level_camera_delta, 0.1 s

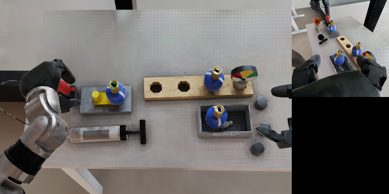R 219 680 258, -82 41 40, 44 0 90, 74, tips -16 38 130, -18 123 127, -47 42 59. L -185 735 327, 42 90 9, -26 3 97, 41, tips 8 59 125, 10 109 133, 45 42 56. Camera 865, -3 92 39, 100 3 0

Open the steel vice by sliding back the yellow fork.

R500500500500500500504t500500500i500499500m500500500 L519505513496494516494t500500500i500499500m500500500
